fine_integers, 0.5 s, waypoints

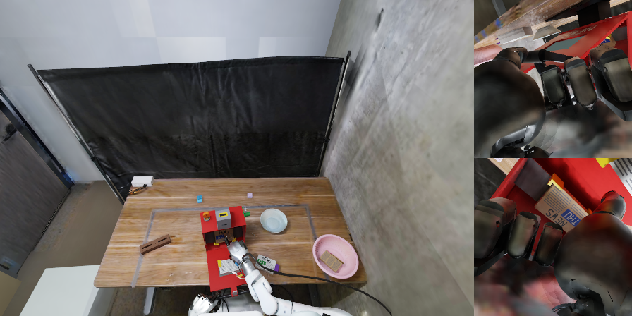R 440 -10 140, 52 30 -80, -80 -15 -58, 85, tips -8 -110 247, -8 -211 247, 13 -140 144, 30 -147 140, 45 -146 122. L 223 47 71, 53 -66 -53, 72 3 69, 13, tips -36 147 235, -37 168 234, -17 145 148, 0 151 137, 18 158 128. Camera -85 -9 1340, 71 -4 -71, -5 -100 1
43972,-1045,13970,-19994,15499,-3180,8510,-794,-10987,24673,-792,-21097,24726,1282,-13965,14408,2957,-14697,13961,4511,-14605,12229,22322,4686,7108,16963,12876,324,1282,-3612,14690,23476,-3689,16815,23431,-1665,14478,14838,-15,15123,13743,1817,15803,12785

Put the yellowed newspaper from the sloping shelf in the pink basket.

49394,-122,14071,-19257,14621,-4210,8752,-788,-11003,24676,-782,-21074,24729,1282,-13965,14408,2955,-14700,13959,4511,-14606,12229,22534,4783,7310,16885,12898,407,0,-3610,14665,23492,-3691,16830,23441,-1665,14477,14840,-11,15116,13749,1814,15808,12781
